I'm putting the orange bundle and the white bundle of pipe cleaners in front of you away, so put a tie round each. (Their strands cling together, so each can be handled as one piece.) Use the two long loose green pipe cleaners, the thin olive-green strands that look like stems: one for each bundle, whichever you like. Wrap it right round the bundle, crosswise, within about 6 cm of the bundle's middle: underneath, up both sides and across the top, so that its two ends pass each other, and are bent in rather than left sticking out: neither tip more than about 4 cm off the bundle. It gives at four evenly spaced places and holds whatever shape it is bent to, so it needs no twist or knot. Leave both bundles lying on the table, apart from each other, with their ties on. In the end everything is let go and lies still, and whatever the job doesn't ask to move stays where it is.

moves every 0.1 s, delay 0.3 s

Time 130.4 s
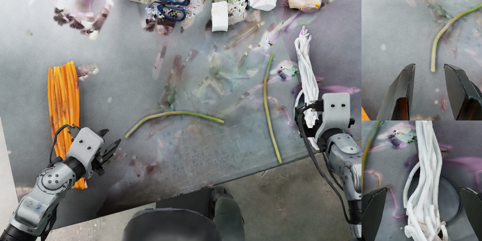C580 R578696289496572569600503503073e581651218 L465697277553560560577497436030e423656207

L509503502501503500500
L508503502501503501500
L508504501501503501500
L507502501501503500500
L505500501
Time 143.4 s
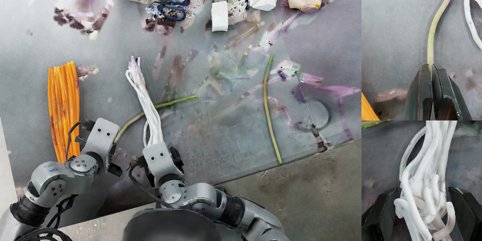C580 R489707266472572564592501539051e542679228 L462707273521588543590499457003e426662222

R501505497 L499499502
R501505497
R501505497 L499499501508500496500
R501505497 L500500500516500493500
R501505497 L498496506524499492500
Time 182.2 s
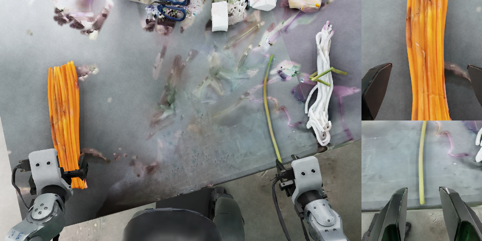C580 R562699261479564574597502526027e573654188 L437696264491573567599499514081e426647193

R499525500499498500500 L501525496
R499525500 L501525495
R500517499 L501515497
R500509498 L501507498
R500506497498500500479 L502501501501501500460
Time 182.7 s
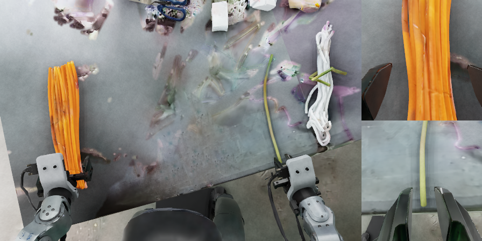C580 R561708262477563574596502528021e571657189 L437706263491573568599499514081e427651192

R500505497498500500479 L501500501501500500460
R500505497497500500491 L501500501500500500460
R500505497 L501499501500500500460
R500505497 L501500500500500500460
R500504496 L501500500500500500460
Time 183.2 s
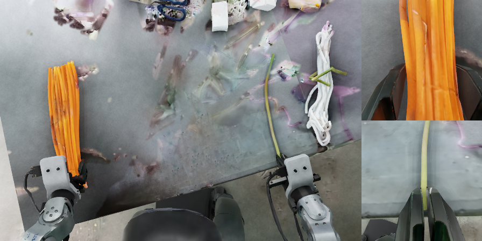C580 R561709263477562575596502528003e571659190 L437708262491573568599499514045e428653191

R500504497 L501500500500500500460
R500503497 L501500500500500500460
R500496497 L501488500
R500488498 L501477500
R500482498 L500467502
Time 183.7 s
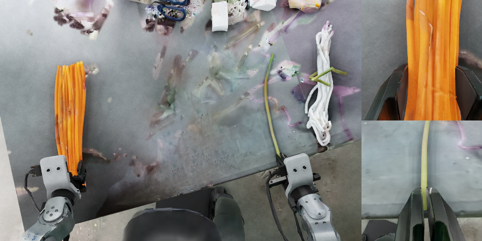C580 R561709263477562575596501529003e571659190 L437708262491573568599499514043e428653192

R500476502 L499464504
R499477507505500501498 L499475504
R499483509506500501498 L499486503
R499489508505500500498 L499495502
R499490508505500500498 L499498501
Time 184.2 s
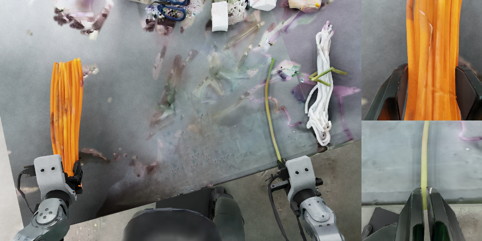C580 R561706260477567570596504528003e572656189 L437698262491574567599500513043e426647191

R499491507504500500498 L498499500
R499491507504499500498 L498499500
R499492506504499500498 L498499501
R499495504
R499497503
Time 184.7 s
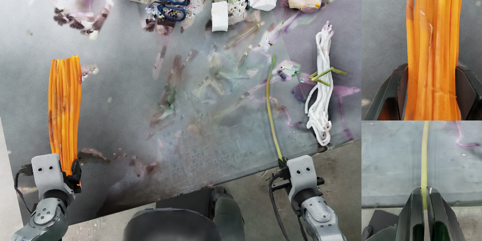C580 R561705261477566572596503528003e573655189 L437697263491573568599500514043e426646191

hold
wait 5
R496501498500492500498 L515500505500507500490
R492502497500485500498 L530500510500515500490
R495502498500486500498 L528501507500514499490
R494502498500485500498 L530502505499514499490
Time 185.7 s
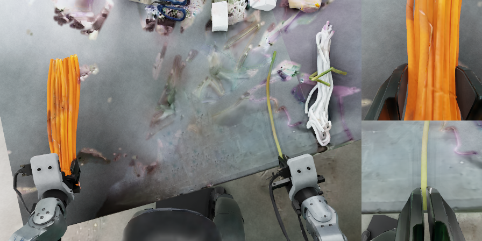C580 R560703262475564573595503530003e573655190 L437697263491573568599500513043e426646193

R492502497500482500498 L534502507499516500490
R494502498500486499498 L530501506499514500490
R494503497500485499498 L530504503498514500490
R492503496499483500498 L534504504498516499490
R495502497499486499498 L529503504499514500490
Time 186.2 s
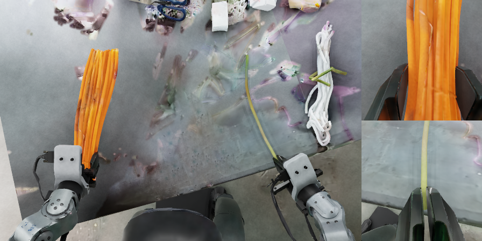C580 R558703262459563566586503551003e575653192 L450696268507572569600500491043e423647200

R495502496499485499498 L530506500497514500490
R493502496500482500498 L535506501497516500490
R495503498500486500498 L528504500497513500490
R496504496500486500498 L528510493495511500490
R495504496499484499498 L532509493496512501490
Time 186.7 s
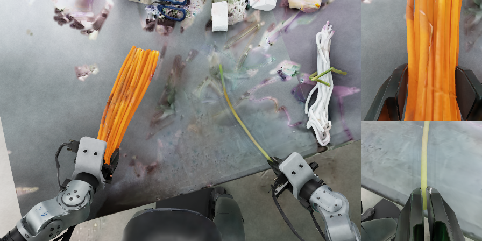C580 R554704261443563553570503571003e577653196 L465695273523570567594501467043e421650211

R497503497500485499498 L532505496498512500490
R498509497499490499498 L532509489496509501490
R499514497499494499498 L535509488496507502490
R499517498499495499498 L542506488498508501490
R500512498499497499498 L541507484497509502490
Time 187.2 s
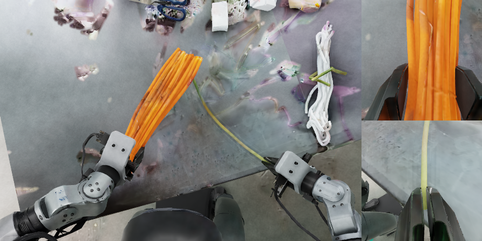C580 R552705261433563540554503584003e578655201 L477696272532572562589500454043e425658222

R502507498 L538508484497508502490
R502502499 L536506486498507502490
L524505489499505502490
L519507493500505502490
L517508497500505502490
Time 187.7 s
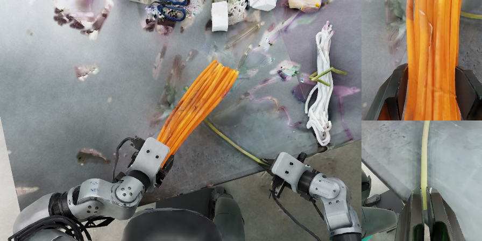C580 R551709260432563537550503586003e577657203 L495697268539572557584498446043e435670231

L519507498501505501490
L516506499501504501490
L513505499502503501490
L511503500502503501490
L510502500502503501490
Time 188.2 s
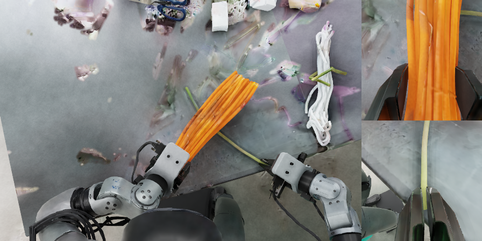C580 R551709260432563537550503587003e577657203 L502701266541574554581497442043e442675234

L510501500502503500490
L511501500502503500490
L511501500502503500490
L509500499501503500490
L505499499501503500490
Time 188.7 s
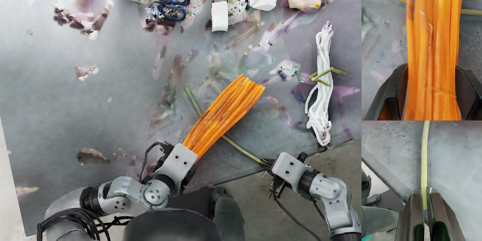C580 R551709260432563537550503587003e577657203 L505703266541574554580499441043e445677234

L504497499501503500490
L505497499502503499490
L504497500e503502499
L504497500
L502498500
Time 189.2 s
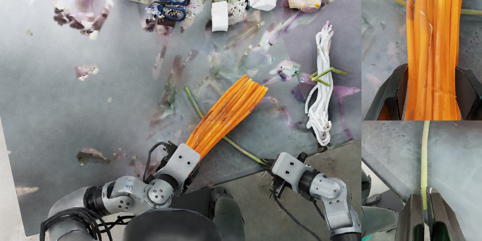C580 R551709260432563537550503587003e577657203 L507704266541574553580499440043e446677235

L502497500
L502498500
hold
hold
hold
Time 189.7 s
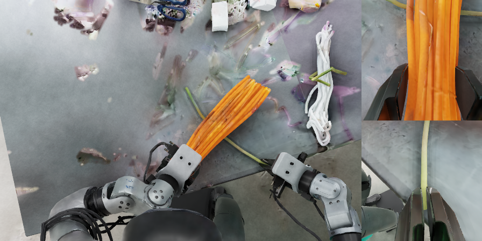C580 R551709260432563537550503587003e577657203 L507703266542573553579500438043e447678234

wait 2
L499506500499500501490
L499513501498500502490
R500498500496500493498 L498519500497499502490
R500495500492500486498 L498522499497499503490
R498492500490500481498 L499515499
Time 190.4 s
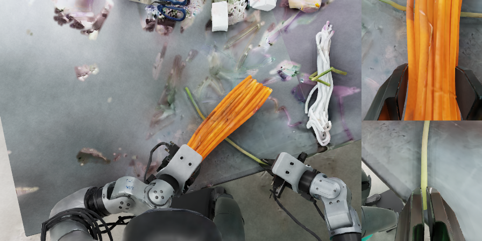C580 R551709260432563537550503587003e578656204 L508704266543573553578500438043e447678234

R495490500489500481498 L498510500
R492490500489500481498 L497507498
R492490500489500481498 L497507498
R493494498493500489498 L497506497
R495498496496500496498 L498506496
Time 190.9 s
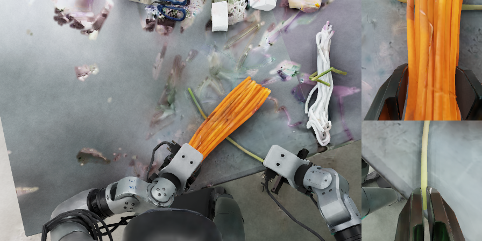C580 R553706261453585525551503586003e581650208 L508708266542574553579499438042e447678233

R496500497499499501514 L498505496
R496499498499499501508 L498505497
R496498500500499501505 L498504498
R496498502 L498503499
R496498502 L498502499
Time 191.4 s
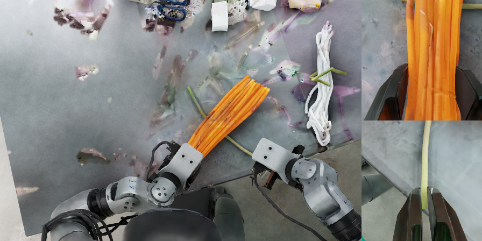C580 R552704261462591519551503586008e582649214 L508708267541574553579500439042e447678233

R497498501 L499502499
R498499501504499508500
R498499501508499514500
R501499502510500518500
R501496507513500518500
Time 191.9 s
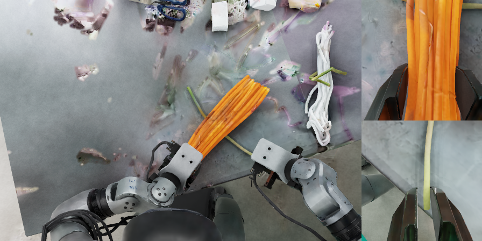C580 R551704260461590519551504586011e582649214 L508708266541574553579500439042e447678233

R502496507513500518500
R503498506513500517500
R504499504513500517500
R504500502512500516500
R505500500511500516500
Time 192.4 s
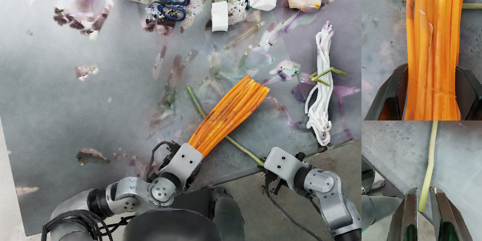C580 R550705260437570533551506586011e579653204 L508708266541574553579500439042e447678233

R505501498510500517500
R505500499507500511500
R504500499503501505500
R502500499500500501489
R501500500500500501489
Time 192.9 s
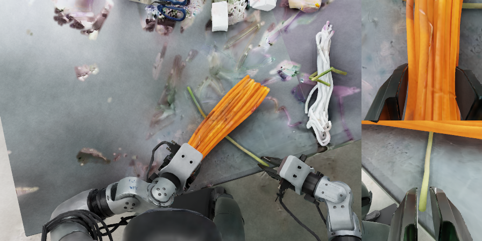C580 R551706261422546543550503587011e575660202 L508708266541574553579500439042e447678233

hold
hold
hold
hold
R499494499496502494499
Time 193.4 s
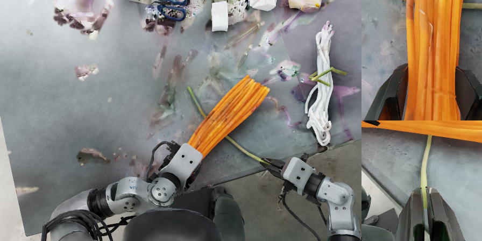C580 R551706261422545543549503587002e575661202 L508708266541574553579500439042e447678233

R497487499493504488499
R494481501491504484499
R492480503491504484499
R491480505490504484499
R491481505490505484499
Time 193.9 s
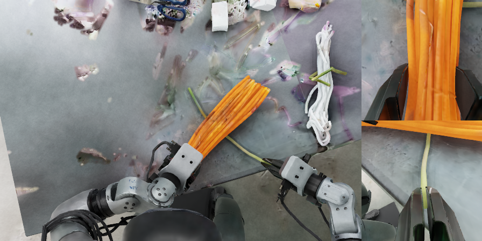C580 R551702260429557542552503585002e577655201 L508708266541574553579500439042e447678233

R490484504490505485499
R491486504492504487498
R493490503493503489499
R497495501495502493499
R498498499496502494499
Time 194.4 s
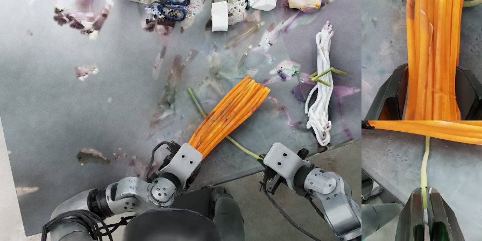C580 R547694262444575535557504582002e582645206 L508708266541574553579500439042e447678233

R498497500496502494499
R497496502496502493498
R497496501495502493498
R498497500495502493498
R499498500496501495498
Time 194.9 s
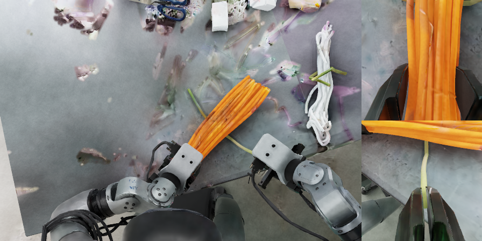C580 R545691264453583531560503580002e583643213 L508708266541574553579500439042e447678233

R500500499497501497498
hold
hold
R502500502
R502499503
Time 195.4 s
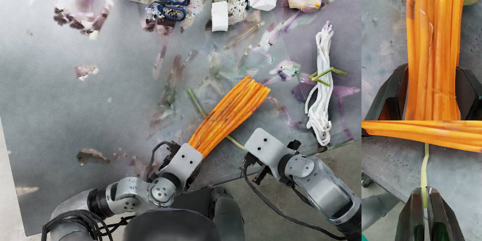C580 R543689264459587527561504579002e583643220 L508708266541574553579500439042e447678233

R502499503
R501499502
R501499502
R501499502
R501499502
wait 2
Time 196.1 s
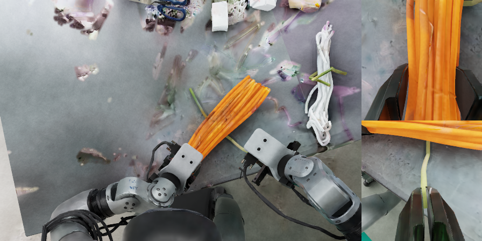C580 R543690264460588526561505579002e582643220 L508708266541574553579500439042e447678233

hold
hold
R497499503
R495499505
R493500504
R496505499496500498498
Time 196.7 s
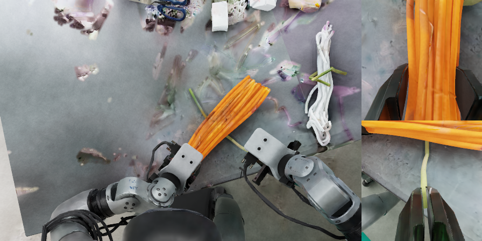C580 R543689264460588527561503579002e582644221 L508708266541574553579500439042e447678233

R498507496494500496498
R501509493493500494498
R503511491492500494498e498494511
R503511490493500495498e500491507
R503511490493501497498
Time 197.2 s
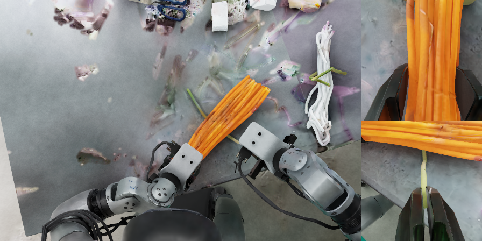C580 R541688267463589527560501580002e581645226 L508708266541574553579500439042e447678233

R499509490494500500498
R495507491495499502498
R495504494497499503498
R495502495498499502498
R497501497
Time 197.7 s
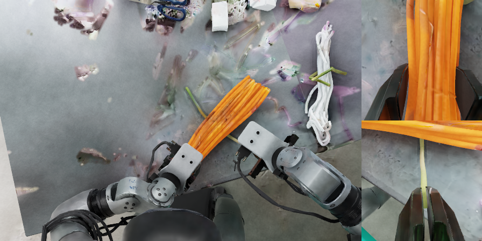C580 R544690266470592523561500579002e581643228 L508708266541574553579500439042e447678233

R499501498
hold
hold
hold
hold
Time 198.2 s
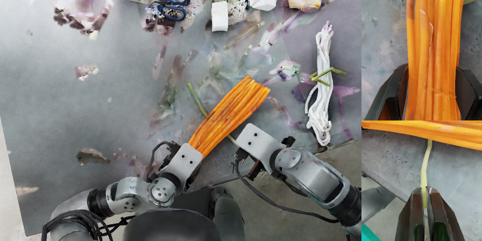C580 R542691265467592521560503580002e580643229 L508708266541574553579500439042e447678233

R492496506500502500509
R484491512501503501500
R478491515500503501500
R480492517500503500500e485501528
R481496516499503500500e486495525
R483500513499503501500
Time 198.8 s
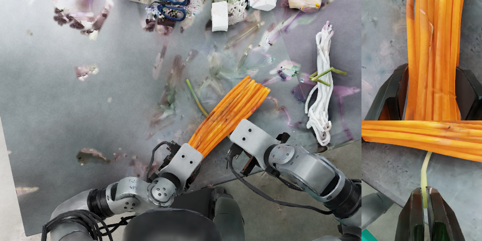C580 R538689268467592523561503579003e578646233 L508708266541574553579500439042e447678233

R484502512499503502500
R491502506
R493503505e497491507 L502500498
R494502505e498489506 L502500498
R493503506 L502500498
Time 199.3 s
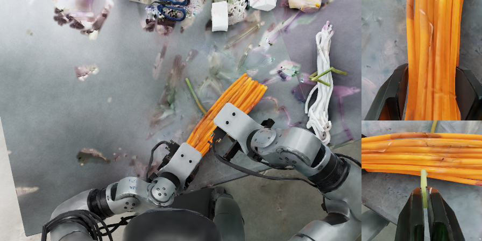C580 R530688275466591524564503577003e573646243 L507709267539574554580501440042e447678233

R492503506500501501500 L502500498
R491502507 L502500498
R491502507e496494506 L502500498
R491501507502501501500e496492506 L502500498
R492501504 L502500498
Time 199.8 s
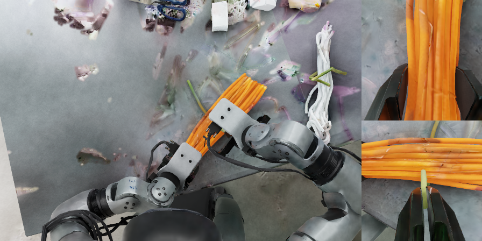C580 R529689277468592523565504576003e571644245 L507709267539574554580501440042e447678233

R495500503 L502500498
R497499502 L502500498
R497498502 L502500498
R498498502 L502500498
R498498502 L502500498
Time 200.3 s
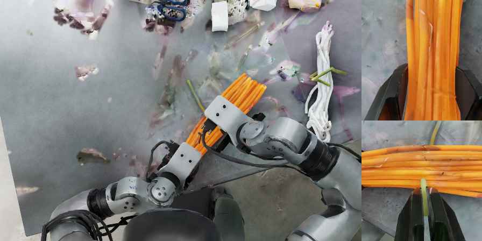C580 R527690278468591524566503575003e570642247 L507709267539574554580501440042e447678233

R498498502 L502500498
R498498502 L502500498
R498498502 L502500498
R498498502 L502500498
R498498501 L502500498
R499498501 L502500498
R499499501 L502500498
L502500498
L502500498
R500500500500500500514 L502500498
R500500499500500500514 L502500498
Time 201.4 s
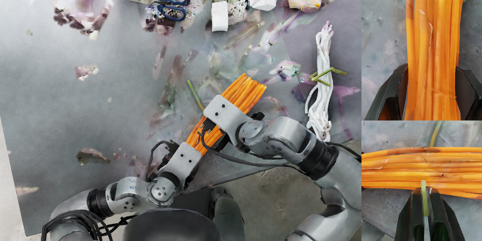C580 R526690279468591525566503576003e570643247 L507709267539574554580501440042e447678233

R501500498505500506509 L502500498
R501500497509500512500 L503500498
R499496499515499516500 L502500498
R496492502517498518500 L502500498
R494491502518497518500 L503499498
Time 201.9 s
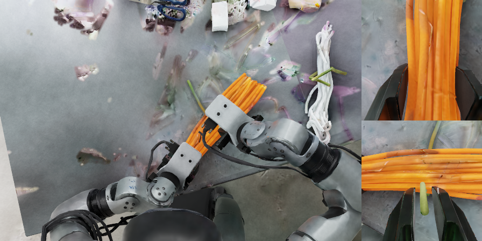C580 R527690278464589528567504574015e572643244 L507709267539574554580501440042e447678233

R494489504519497518500 L502499498
R494488504519497518500 L502500498
R496489503519498518500 L502500498
R496489502519498519500 L502500498
R499490502518499518500 L502500498
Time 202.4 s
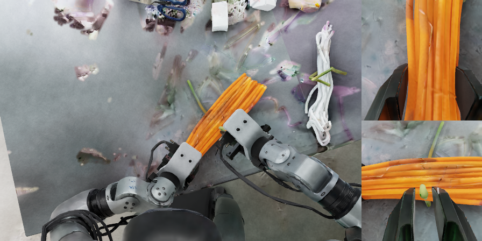C580 R528690278443567548567505574015e580646227 L507709267539574554580501440042e447678233

R499491501518499518500 L502500498
R499492500517499517500 L502500498
R500493498517499517500 L502500498
R500494497516498516500 L502500498
R501496496516498516500 L502500498
